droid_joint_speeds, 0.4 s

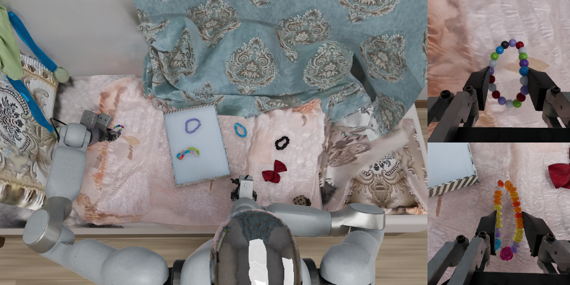R joints -29 60 -54 114 94 -1 87, 355 -43 81, 50 -5 -86, -11 -99 0, 31. L joints 21 -34 19 -60 -39 35 33, 598 474 90, 46 -20 -86, -40 -92 1, 41. Camera -25 53 1427, 39 1 -92, 0 -100 -1

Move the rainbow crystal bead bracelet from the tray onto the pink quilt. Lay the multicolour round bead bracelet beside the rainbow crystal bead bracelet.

[-0.22, 0.00, -0.04, -0.29, -0.21, 0.14, -0.27, 1.00, 0.24, 0.12, -0.05, -0.56, -0.41, 0.22, -0.57, 1.00]
